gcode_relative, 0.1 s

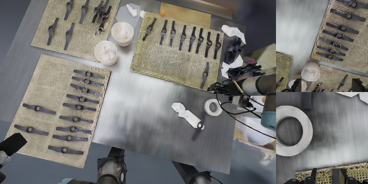R 609 -236 80, 3 -1 -100, 19 98 0, 42. L 341 448 427, 46 13 -88, -30 95 -1, 88. Camera 450 236 583, 11 -3 -99, 20 -98 5

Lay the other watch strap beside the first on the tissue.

T1 G91 G1 X24.2 Y0.8 Z-1.2 A0.0 B0.5 C0.4 S44.7
